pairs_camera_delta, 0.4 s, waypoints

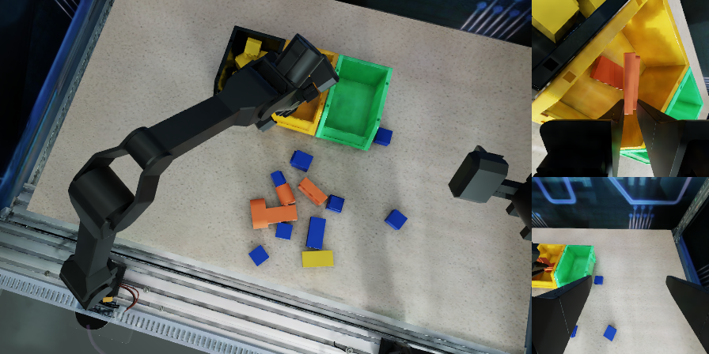R 344 -23 476, 16 -59 79, 97 23 -3, 86. L 78 -176 727, 40 -22 89, 76 -46 -46, 11. Camera 750, 0 -20 -98

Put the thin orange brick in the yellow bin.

R: position x=+0 y=+0 z=+0 | L: position x=+2 y=-14 z=+11 rotation rx=+0.4 ry=+0.6 rz=+0.0 grip=-11
